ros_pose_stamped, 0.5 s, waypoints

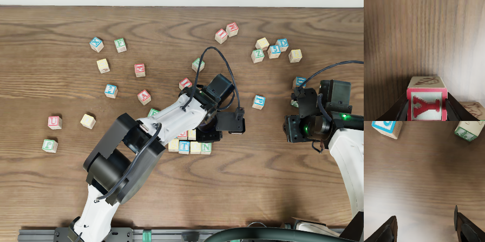R 290 -281 110, 32 5 -95, 12 -99 -1, 50. L 297 -73 29, -2 -31 -95, -100 0 2, 29. Camera 24 36 911, 33 -2 -94, 0 -100 2
right_pose: {position: {x: 0.2903, y: -0.2806, z: 0.1097}, orientation: {x: -0.984, y: -0.061, z: -0.164, w: 0.014}}
right_gripper: {position: 0.0500}
left_pose: {position: {x: 0.2971, y: -0.0729, z: 0.0291}, orientation: {x: 0.698, y: -0.699, z: 0.102, w: 0.118}}
left_gripper: {position: 0.0295}

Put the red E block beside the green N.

right_pose: {position: {x: 0.2907, y: -0.2806, z: 0.1098}, orientation: {x: -0.984, y: -0.060, z: -0.164, w: 0.015}}
right_gripper: {position: 0.0501}
left_pose: {position: {x: 0.2985, y: -0.0745, z: 0.0370}, orientation: {x: 0.700, y: -0.696, z: 0.109, w: 0.119}}
left_gripper: {position: 0.0446}
